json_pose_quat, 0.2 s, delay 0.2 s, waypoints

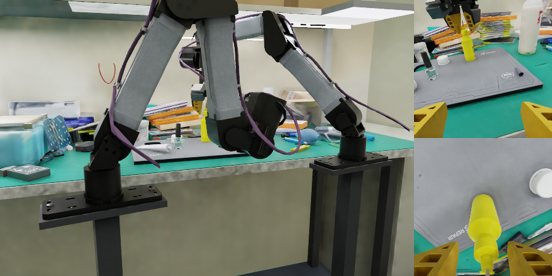R 403 -87 114, 2 2 -100, 65 76 3, 41. L 121 -47 84, 94 -32 -7, -33 -94 -12, 65. Camera -582 382 238, 89 -42 -19, -43 -90 -1
{"right": {"position": [0.403, -0.087, 0.114], "rotation": [0.008, 0.344, 0.939, 0.014], "gripper": 0.041}, "left": {"position": [0.121, -0.047, 0.084], "rotation": [0.072, 0.715, -0.164, 0.676], "gripper": 0.065}}

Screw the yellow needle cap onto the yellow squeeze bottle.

{"right": {"position": [0.407, -0.085, 0.118], "rotation": [0.012, 0.345, 0.938, 0.016], "gripper": 0.013}, "left": {"position": [0.121, -0.046, 0.082], "rotation": [0.071, 0.716, -0.159, 0.676]}}
